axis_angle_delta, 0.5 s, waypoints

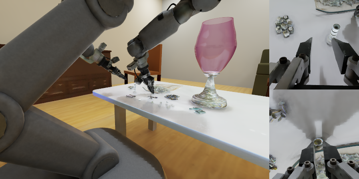R 346 33 13, 45 -6 -89, 14 99 0, 14. L 237 181 97, 76 -21 -61, -26 -97 0, 29. Camera -287 -452 217, 68 70 -23, 72 -70 0

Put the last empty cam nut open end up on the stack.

right position: -0.6 0.5 3.5; rotation: 0.13 0.53 -0.84 13.0; gripper: 1.0
left position: -0.1 -0.1 0.0; rotation: 0.78 -0.06 -0.62 0.1; gripper: 2.9
